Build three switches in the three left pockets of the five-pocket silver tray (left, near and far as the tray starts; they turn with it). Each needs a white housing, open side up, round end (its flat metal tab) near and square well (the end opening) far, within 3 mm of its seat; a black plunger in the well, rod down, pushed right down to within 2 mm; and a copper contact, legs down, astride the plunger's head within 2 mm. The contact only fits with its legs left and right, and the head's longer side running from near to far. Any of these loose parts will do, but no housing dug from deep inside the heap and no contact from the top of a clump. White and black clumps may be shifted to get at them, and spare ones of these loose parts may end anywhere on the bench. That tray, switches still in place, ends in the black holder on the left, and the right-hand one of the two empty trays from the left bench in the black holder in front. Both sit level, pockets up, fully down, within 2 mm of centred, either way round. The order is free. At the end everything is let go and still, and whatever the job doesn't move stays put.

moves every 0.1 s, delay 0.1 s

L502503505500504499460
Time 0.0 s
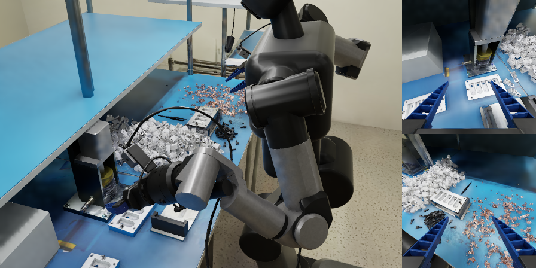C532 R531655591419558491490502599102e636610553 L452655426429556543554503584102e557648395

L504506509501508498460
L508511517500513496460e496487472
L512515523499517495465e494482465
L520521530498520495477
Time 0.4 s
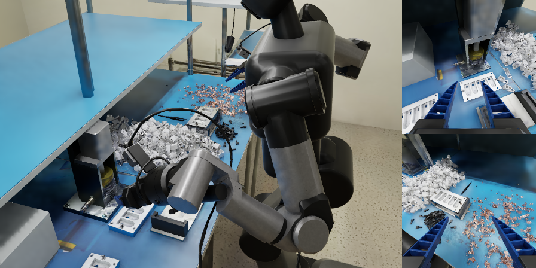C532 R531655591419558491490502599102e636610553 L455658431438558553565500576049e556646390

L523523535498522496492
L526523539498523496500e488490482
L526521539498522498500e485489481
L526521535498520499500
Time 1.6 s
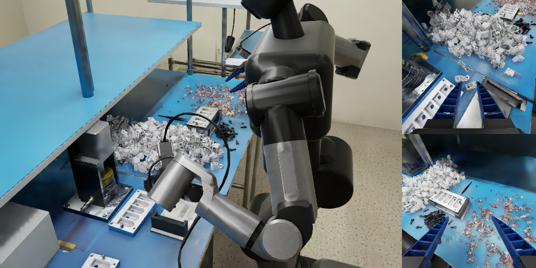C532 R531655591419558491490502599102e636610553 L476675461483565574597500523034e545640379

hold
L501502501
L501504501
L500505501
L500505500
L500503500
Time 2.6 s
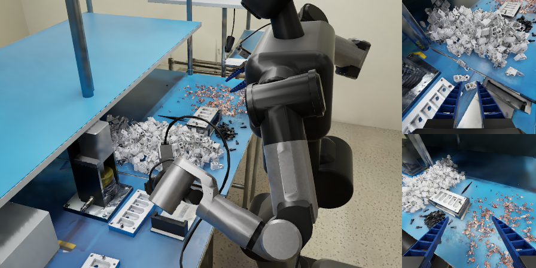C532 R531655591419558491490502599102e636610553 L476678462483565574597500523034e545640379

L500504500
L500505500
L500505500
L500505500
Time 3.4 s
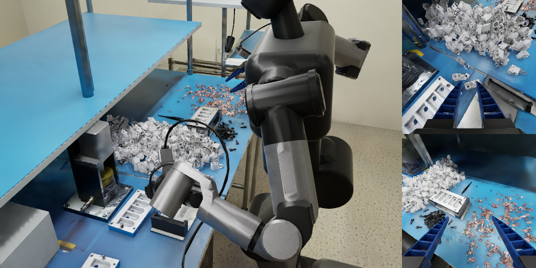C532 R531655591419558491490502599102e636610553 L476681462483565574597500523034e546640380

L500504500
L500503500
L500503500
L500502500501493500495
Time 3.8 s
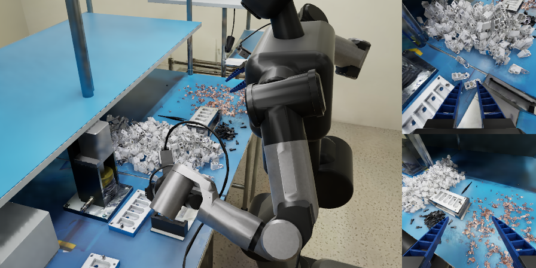C532 R531655591419558491490502599102e636610553 L476683462483565574597500523034e547641380

L501501500501487500495
L503500501500485500495
L502500501500485500500
L502499502501491500488
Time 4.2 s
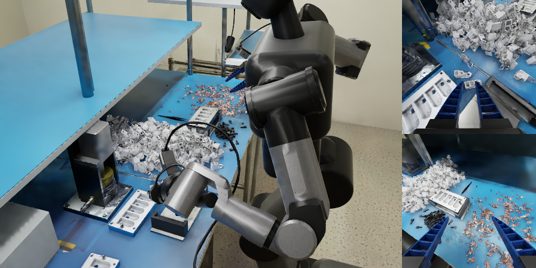C532 R531655591419558491490502599102e636610553 L476683461469565570592500540028e555642383

L502500501501498500488
L500500500500500500488
L500500500500500500494
L500500500500500500494
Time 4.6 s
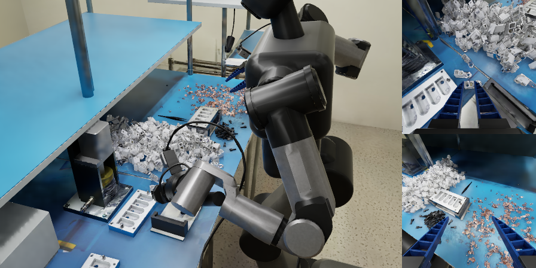C532 R531655591419558491490502599102e636610553 L476683462466564569590500544024e559642385

L500500500500500500494
L500500500500500500504
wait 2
L499499501
L498498502
L498496502
L498495502
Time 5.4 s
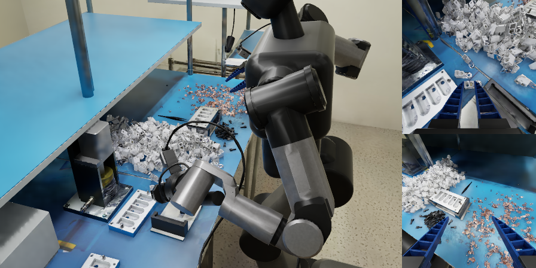C532 R531655591419558491490502599102e636610553 L476683462466564569590500545024e558643385

L498493501
L499491500
L499488500
L499486500
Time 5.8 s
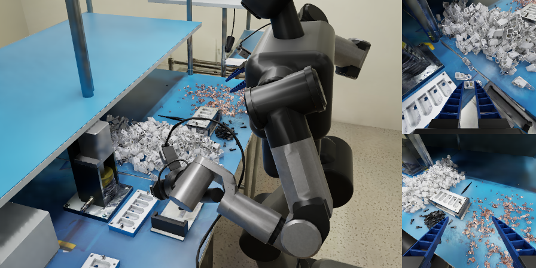C532 R531655591419558491490502599102e636610553 L476680462466564569590500544024e557643385

L498483500
L499481500
L499482500
L499483500
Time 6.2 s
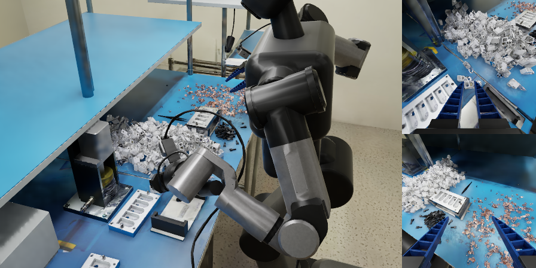C532 R531655591419558491490502599102e636610553 L475673462466564569590500544024e555642384

L499479500
L498474500
L498471500e481490485
L498470500e479486481
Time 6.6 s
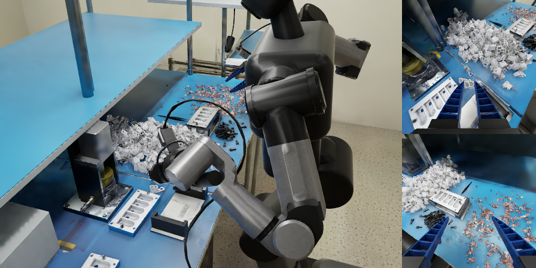C532 R531655591419558491490502599102e636610553 L475664462466564569589499545024e551641382

L499477499
L499483499
L499491500
L499497500e495494493
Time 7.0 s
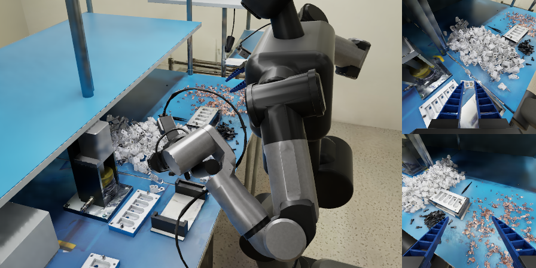C532 R531655591419558491490502599102e636610553 L475656462466564569590500544024e545638377

L500500500e498494493
hold
hold
hold
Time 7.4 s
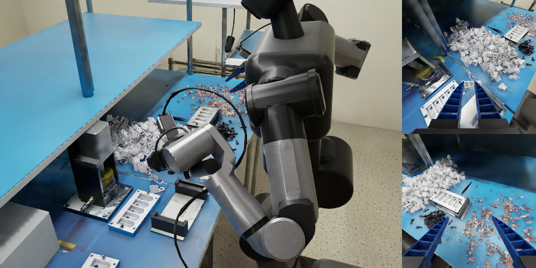C532 R531655591419558491490502599102e636610553 L475656462466564569590500544024e543636375

hold
L500499503e498501501
L500498511503503499500e493503504
L500497524506506499500e487507508
L500495535509508498500e480510513
L504492546511512498500e474512518
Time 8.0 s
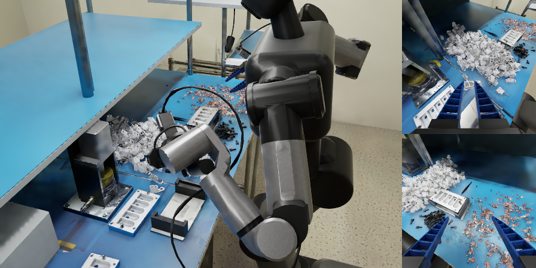C532 R531655591419558491490502599102e636610553 L475655469471561574592496539024e540638378

L506489554512514497500e468512522
L511486562513516497500e463511527
L515484567513518498500e460508531
L522483569512520497500e457505535
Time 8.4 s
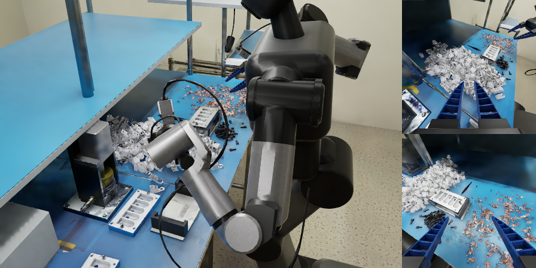C532 R531655591419558491490502599102e636610553 L479650492490547588598487518024e527642387

L527483570511521498500e455500539
L532484569509522499500e454495542
L537488565506522500500e455489544
L539492560503521501500e457484545
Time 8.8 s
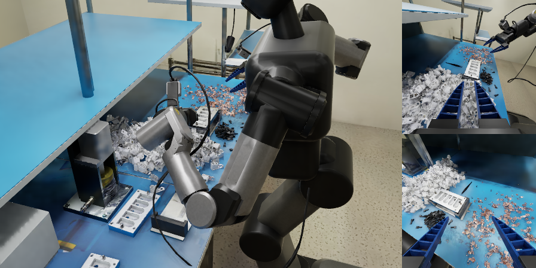C532 R531655591419558491490502599102e636610553 L491644520519533592598483485024e509641403

L539498554501520502500e461479545
L537504547499518504500e465475545
L532511540496516506500e470472543
L526515534495514508500e475470541
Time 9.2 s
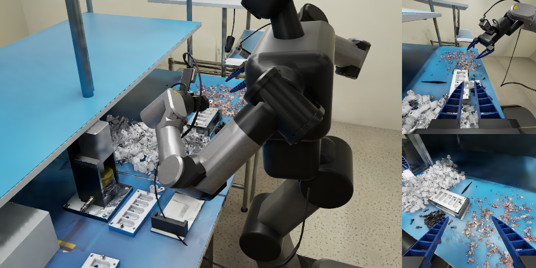C532 R531655591419558491490502599102e636610553 L508645543545535582589487457024e493632422

L518517528495511509500e480469537
L511519523494508510500e484470533
L504519519494506510500e488471529
L500516514496505510500e492475525
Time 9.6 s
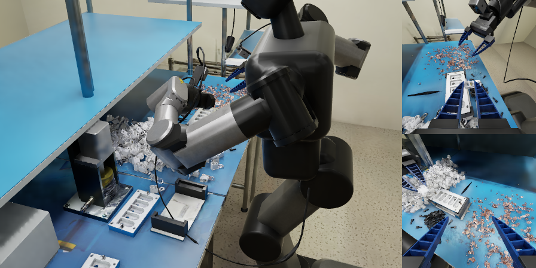C532 R531655591419558491490502599102e636610553 L513652552549546574585494448024e486621435

L496514510497504509500e494479519
L496510508497503507500e497484515
L497505505498501504500e499490510
L499501502e499496504
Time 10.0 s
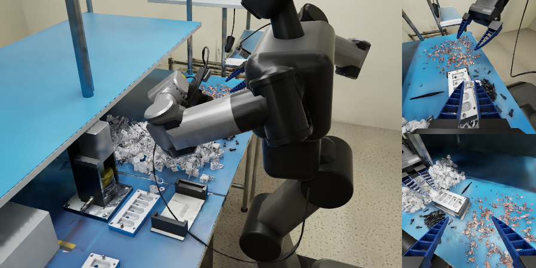C532 R531655591419558491490502599102e636610553 L512657556547554570583500444024e484614442

hold
hold
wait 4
L494500503500497501500
L489500505500494501500
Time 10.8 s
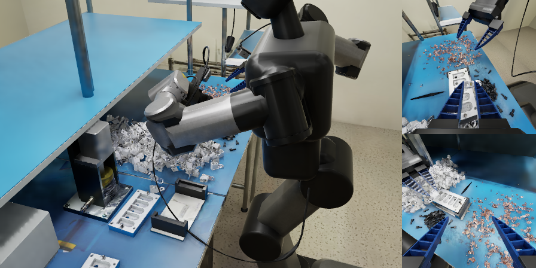C532 R531655591419558491490502599102e636610553 L511658557546555570583501445024e484613443

L485506511497493502500
L482512516494492503500
L488515514493495503500
L495517509493498503500
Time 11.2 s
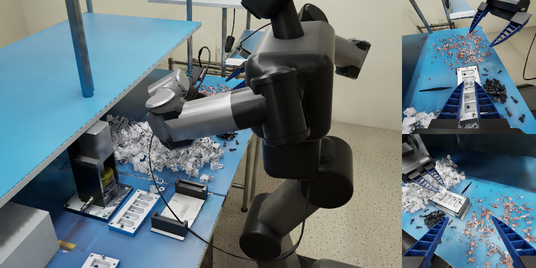C532 R531655591419558491490502599102e636610553 L504661562537560571589500454024e484610446

L499516504496499502500
L501513501
L501510500
L501507500
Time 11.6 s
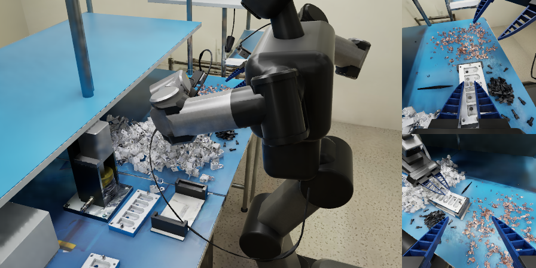C532 R531655591419558491490502599102e636610553 L503666563534564569589501455024e486610451

L501503500
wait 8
L500501499
L501503498
L500504497
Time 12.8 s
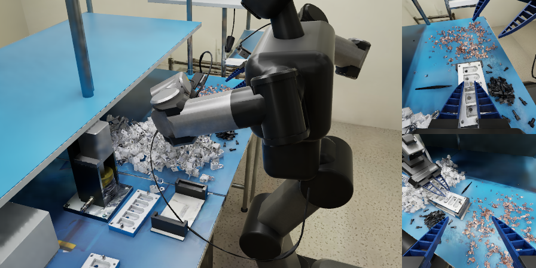C532 R531655591419558491490502599102e636610553 L504668563534564569589500455024e486611451

L499503497
L499502498
L499503500
L498503500
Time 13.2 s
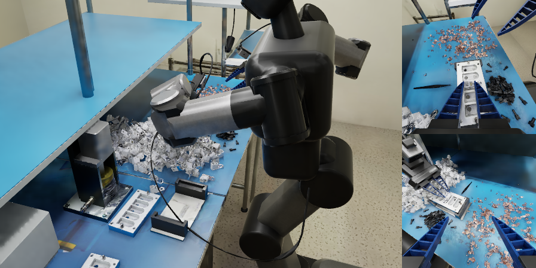C532 R531655591419558491490502599102e636610553 L504669562534564569589500455024e486612450

L498503500
L499503500
L499504500
L499504500
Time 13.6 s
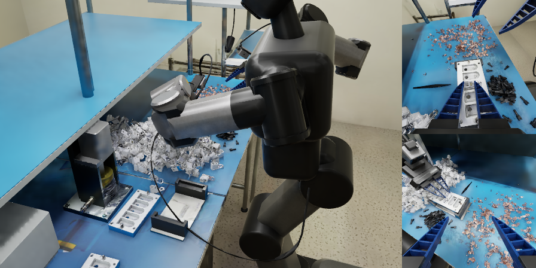C532 R531655591419558491490502599102e636610553 L504670562534564569589500455024e486612450

L500500500
L500500500
hold
hold
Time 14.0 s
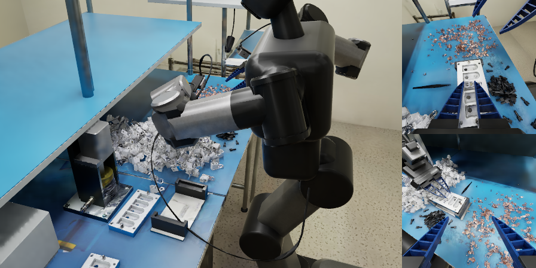C532 R531655591419558491490502599102e636610553 L504670563534564569589500455024e486613450

L499501499
L497503498
L497503499
L498504498
L498506498
L500500500
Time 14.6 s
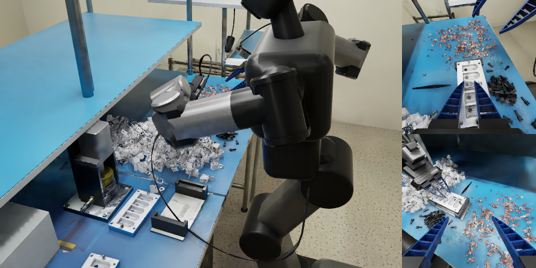C532 R531655591419558491490502599102e636610553 L504670563535564569589500455024e487613450

hold
hold
hold
hold
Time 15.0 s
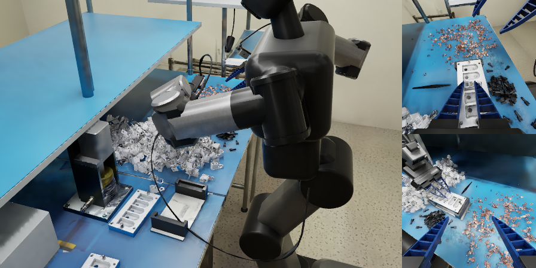C532 R531655591419558491490502599102e636610553 L504670563534564569589500455024e486613450

L499499499
L498497499500499500500
L498496499
L498496500
L498497500
L498497500
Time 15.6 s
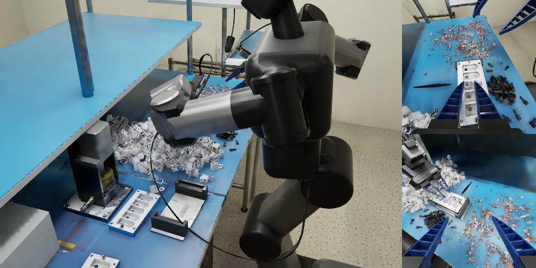C532 R531655591419558491490502599102e636610553 L504670562534564569590500456024e486612450

L499499500
L499501500
L499502500
L498503501
L499503501
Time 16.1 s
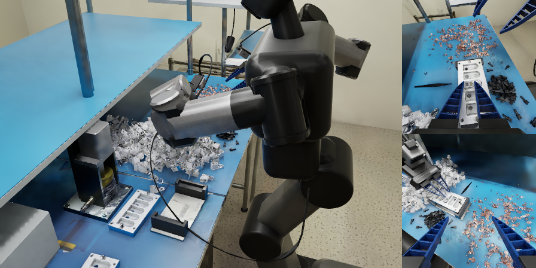C532 R531655591419558491490502599102e636610553 L503670562534564569590501456024e486612450

L500503500e499498500
L500502500e498497500
L498503500
L499504500
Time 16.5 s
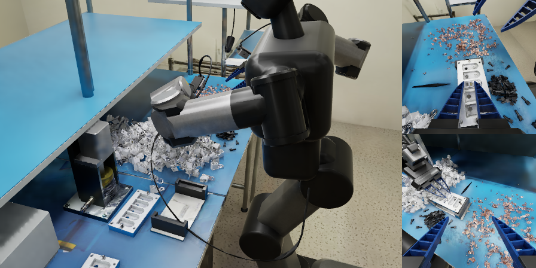C532 R531655591419558491490502599102e636610553 L503671562534564569590500456024e486612450

L500503500
L501502500
hold
hold
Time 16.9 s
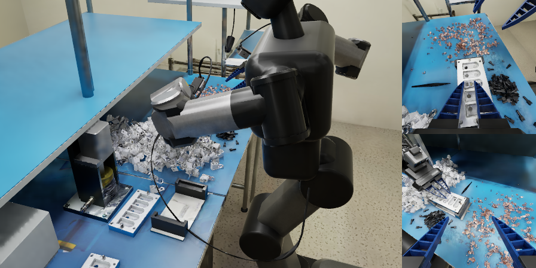C532 R531655591419558491490502599102e636610553 L503672562534564569590501456024e486612450

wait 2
L500500500500499499514
L500500500500499499511
L499500500500500500506
hold
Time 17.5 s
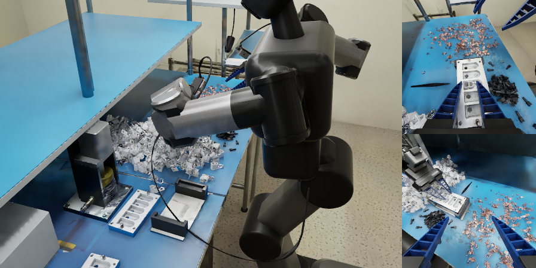C532 R531655591419558491490502599102e636610553 L503672562534564569590500456035e486612450

hold
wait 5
L500497500
L500495500
L500492500
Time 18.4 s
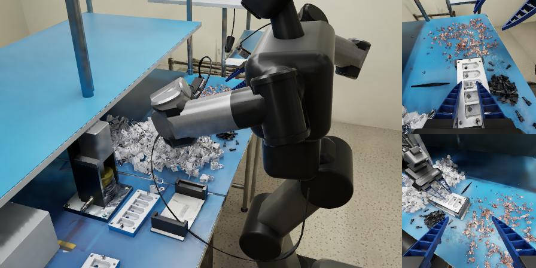C532 R531655591419558491490502599102e636610553 L503672562534564569590500456035e486612450

L499490500
L499488500
L499487500
L504489491504501500500
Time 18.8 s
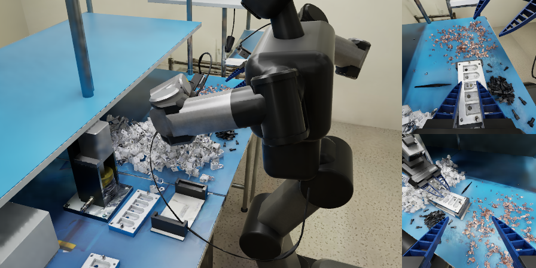C532 R531655591419558491490502599102e636610553 L503668562534564569590499456035e485610448

L509492482507503499500
L514495470509503499500
L519493464512502499500
L523494457513501499500
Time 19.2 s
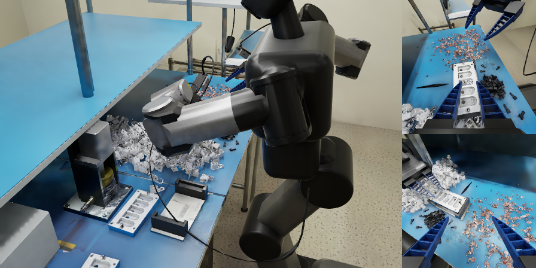C532 R531655591419558491490502599102e636610553 L509663552537553576588506453035e482613434

L524495453513500500500
L525495451511498500500
L525495451510496500500e511506443
L524497451507494500500e527521439
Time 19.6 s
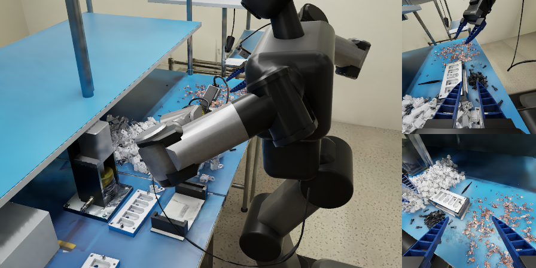C532 R531655591419558491490502599102e636610553 L517660536534541585589515457035e484617412

L523500451505492499500
L514505454501488496500
L508512455497485493500
L498520460493481492500
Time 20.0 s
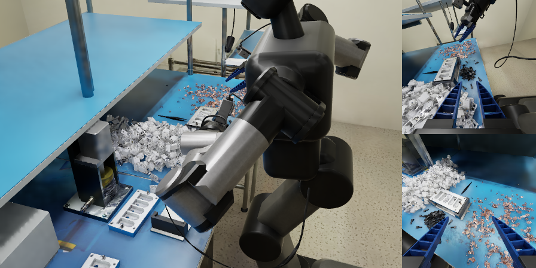C532 R531655591419558491490502599102e636610553 L524661516523536590594515470035e500626389

L492527463490479491500
L486526469490478492500
L484526474489478494500
L488520481491482496500
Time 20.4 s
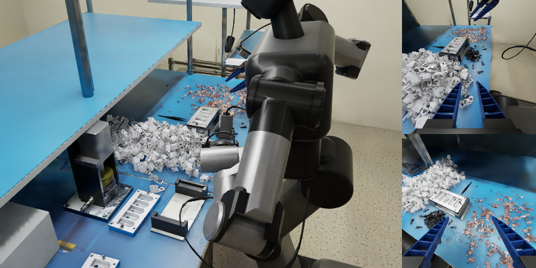C532 R531655591419558491490502599102e636610553 L519672502500548588600503499035e524632375

L492515485493485497500
L495510489495489498500
L498506493497493498500e532507505
L499502497499496499500e521505504
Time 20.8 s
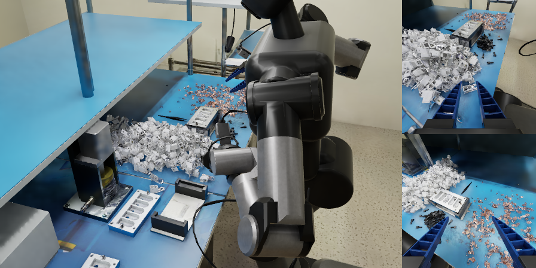C532 R531655591419558491490502599102e636610553 L516678496485556581598501517035e540636375

hold
hold
hold
hold
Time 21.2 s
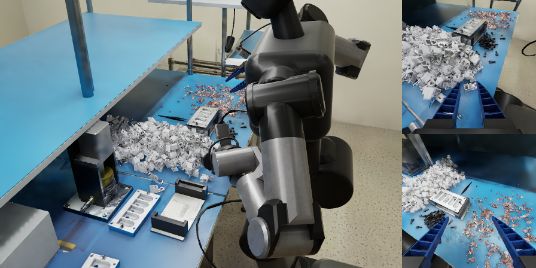C532 R531655591419558491490502599102e636610553 L515678496483557580598500520035e545637376

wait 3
L500502500
L500504500
L500506499
L500506499499501500500
L500506499
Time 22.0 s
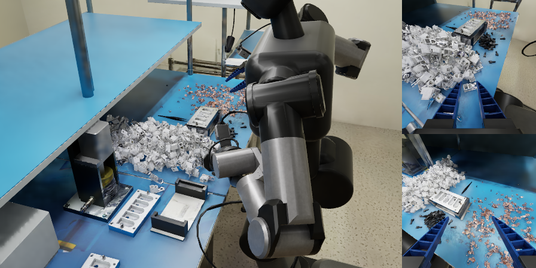C532 R531655591419558491490502599102e636610553 L516679496484557581598500520035e545637376

L500505499e509502503
L500505499e511502503
L498505499
L498505499
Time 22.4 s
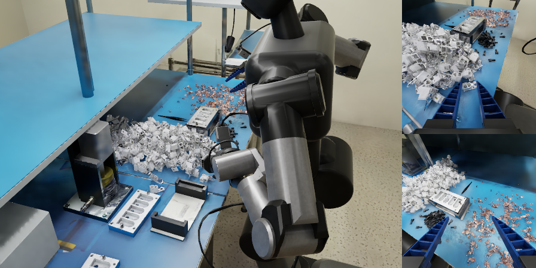C532 R531655591419558491490502599102e636610553 L516681496484557581598500519035e547638377

L499507498499501500500
L499506498
L500507497e506501502
L500508496e508501502
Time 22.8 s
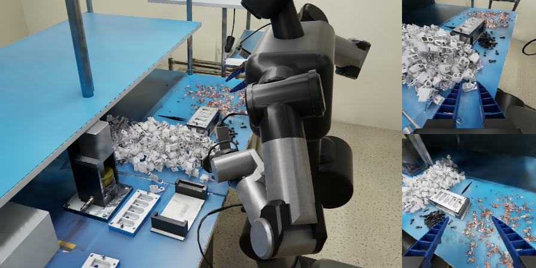C532 R531655591419558491490502599102e636610553 L515681496485556582598501518035e547638377

L500508496499499499494
L500500500500500500494
L500500500500500500488
L500501500500500500488
